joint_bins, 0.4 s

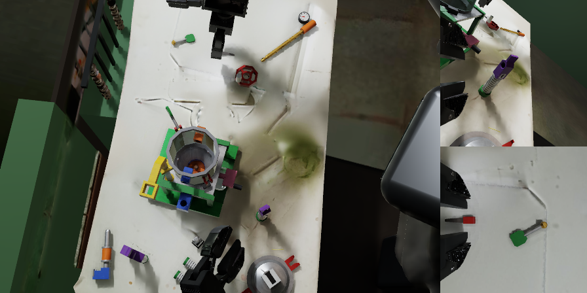R joints 94 -125 -75 -72 -115 59 -20, 462 -382 41, 9 2 -100, 10 -99 -1, 33. L joints -53 50 -88 -68 -2 -66 -28, 305 87 80, -23 -88 -42, -60 47 -65, 30. Camera 304 198 1105, 8 -29 -96, -97 -26 0

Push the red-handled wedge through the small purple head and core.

133 121 130 136 132 125 133 85 128 128 128 128 128 128 128 96
